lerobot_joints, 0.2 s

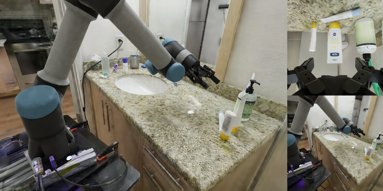R joints -207 -60 105 -170 -147 -130, 538 -362 162, -12 -89 -44, 99 -13 -1, 85. Camera -109 -546 407, 67 59 -45, 66 -75 2
{"j1.pos": -207.4, "j2.pos": -60.4, "j3.pos": 105.5, "j4.pos": -169.8, "j5.pos": -147.4, "j6.pos": -129.8, "grip.pos": 100}

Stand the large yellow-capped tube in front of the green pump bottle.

{"j1.pos": -206.6, "j2.pos": -61.9, "j3.pos": 105.5, "j4.pos": -167.3, "j5.pos": -147.8, "j6.pos": -128.5, "grip.pos": 100}
